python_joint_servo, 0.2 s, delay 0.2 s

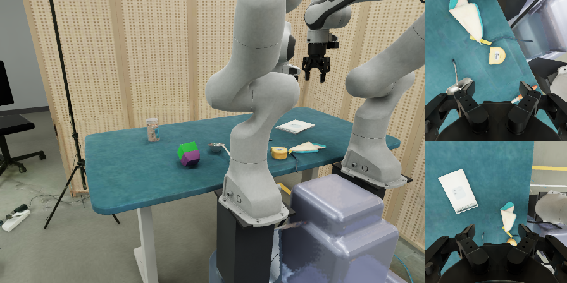R joints 0 -39 0 -154 -1 111 44, 317 -255 285, -6 -1 -100, -100 -2 6, 85. L joints -27 -36 -21 -166 -15 132 40, 226 22 187, 2 1 -100, -87 49 -1, 85. Camera -679 653 500, 86 -36 -37, -39 -92 0
right.servo_j([0.000, -0.688, -0.002, -2.695, -0.015, 1.943, 0.766])
right.gripper.move(0.085)
left.servo_j([-0.474, -0.621, -0.368, -2.904, -0.264, 2.309, 0.700])
left.gripper.move(0.085)

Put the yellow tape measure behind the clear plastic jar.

left.servo_j([-0.523, -0.355, -0.462, -2.911, -0.294, 2.573, 0.699])
